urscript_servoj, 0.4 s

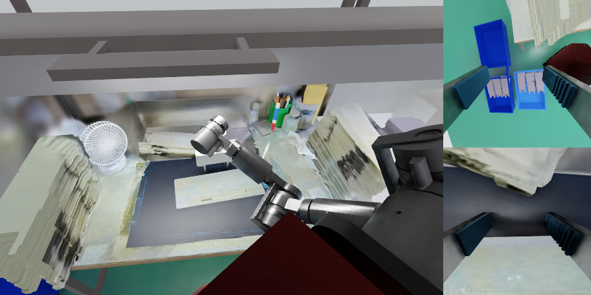R joints 137 -96 72 67 -4 -101 -136, 469 -366 20, 27 -15 -95, -47 -88 1, 74. L joints -157 -68 119 -112 -60 136 -15, 404 375 337, 29 -3 -96, -64 -75 -17, 74. Torso joints 92. Base. Head -39 45. Camera 39 -48 655, 55 -45 -70, -63 -78 0
servoj([2.3950, -1.6780, 1.2603, 1.1691, -0.0745, -1.7650, -2.3692]) # right
rq_move(0) # right
servoj([-2.7356, -1.1908, 2.0735, -1.9563, -1.0555, 2.3790, -0.2542]) # left
rq_move(0) # left
set_torso([0.092])
set_base([0.000, 0.000, 0.0000])
set_head([-0.6793, 0.7852])

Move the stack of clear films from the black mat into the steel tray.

servoj([2.3873, -1.6770, 1.2603, 1.1608, -0.0745, -1.7466, -2.3692]) # right
set_head([-0.6788, 0.7838])
